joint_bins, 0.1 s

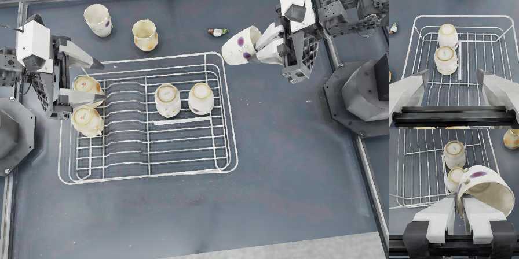R joints -10 -38 52 3 25 -1, 38 -153 227, 8 76 -64, 99 -13 -3, 5. L joints 2 -39 57 5 16 -2, 17 154 223, 4 -84 -54, -100 -3 -3, 61. Camera -298 -9 794, 33 -2 -94, -11 -99 -2

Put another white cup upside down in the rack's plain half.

133 133 136 130 101 127 0 129 140 132 129 99 127 255
